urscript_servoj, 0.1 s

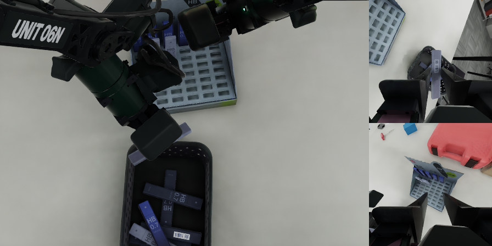R joints 19 128 78 -11 -15 -2, 445 -77 171, 33 41 -85, 51 -84 -21, 32. L joints -35 132 73 -30 33 21, 266 8 140, -27 -48 -83, -75 -43 50, 18. Camera -13 -13 838, 40 -2 -92, -2 -100 1
servoj([0.3352, 2.2328, 1.3615, -0.1895, -0.2647, -0.0411]) # right
rq_move(152) # right
servoj([-0.6049, 2.3007, 1.2816, -0.5287, 0.5795, 0.3721]) # left
rq_move(197) # left

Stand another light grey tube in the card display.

servoj([0.2897, 2.1687, 1.2466, -0.1128, -0.4157, -0.1825]) # right
rq_move(149) # right
servoj([-0.5565, 2.3474, 1.3613, -0.6192, 0.6580, 0.5780]) # left
rq_move(255) # left
